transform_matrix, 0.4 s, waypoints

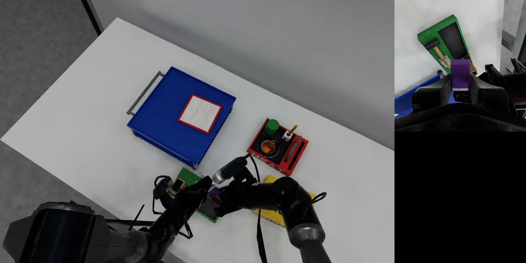R 292 7 151, -15 55 -82, -88 31 37, 27. L 305 56 146, 92 -12 -36, -31 33 -89, 7. Camera 167 1 835, 34 20 -92, 52 -86 0
right matrix: -0.458 -0.876 -0.155 0.292 -0.776 0.308 0.550 0.007 -0.434 0.372 -0.820 0.151; gripper: 0.027
left matrix: -0.229 -0.308 0.924 0.305 -0.936 0.329 -0.122 0.056 -0.266 -0.893 -0.363 0.146; gripper: 0.007

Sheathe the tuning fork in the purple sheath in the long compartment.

right matrix: -0.457 -0.876 -0.156 0.292 -0.776 0.307 0.550 0.007 -0.434 0.373 -0.820 0.151; gripper: 0.000
left matrix: -0.231 -0.309 0.923 0.301 -0.936 0.331 -0.123 0.047 -0.267 -0.892 -0.365 0.143; gripper: 0.000
